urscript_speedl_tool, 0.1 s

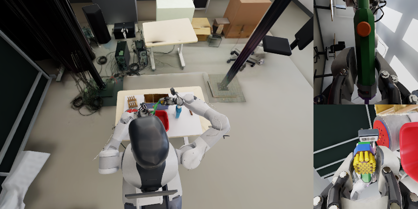R 37 1033 607, -92 33 20, 30 94 -19, 31. L -24 1033 511, 95 -27 17, -30 -94 19, 28. Camera 1294, 0 87 49, 100 0 0

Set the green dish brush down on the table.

speedl(in_tool([0.000, 0.000, 0.000, 0.00, 0.00, 0.00]), a=5) # right
rq_move(142) # right
speedl(in_tool([0.000, 0.000, 0.000, 0.00, 0.00, 0.00]), a=5) # left
rq_move(255) # left
